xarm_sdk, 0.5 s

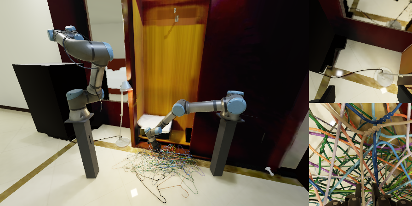R 172 -52 115, -18 -44 -88, 60 -76 26, 18. L 380 710 1082, 49 0 -87, 1 -100 0, 88. Camera -946 46 1149, 93 -3 -35, -3 -100 1
right.set_servo_cartesian([171.9, -51.9, 114.5, 163.6, 23.7, 31.6])
right.set_gripper_position(171)
left.set_servo_cartesian([380.2, 710.2, 1082.3, 179.9, -29.2, 0.4])
left.set_gripper_position(850)

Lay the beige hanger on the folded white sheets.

right.set_servo_cartesian([169.7, -57.9, 103.3, 163.6, 23.8, 31.6])
right.set_gripper_position(170)
